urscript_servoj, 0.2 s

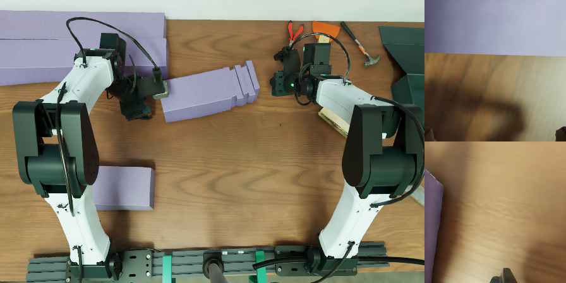R joints 1 123 77 -10 -21 -3, 505 -194 36, 49 37 -79, 25 -93 -28, 0. L joints -4 125 92 -52 19 74, 424 186 38, 6 -29 -95, -97 -24 1, 61. Camera 64 30 785, 32 -4 -95, -3 -100 4
servoj([0.0192, 2.1410, 1.3354, -0.1741, -0.3676, -0.0490]) # right
rq_move(255) # right
servoj([-0.0648, 2.1790, 1.6029, -0.9120, 0.3236, 1.2836]) # left
rq_move(98) # left

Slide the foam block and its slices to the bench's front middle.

servoj([0.0397, 2.1218, 1.2734, -0.0900, -0.3959, 0.0340]) # right
rq_move(96) # left
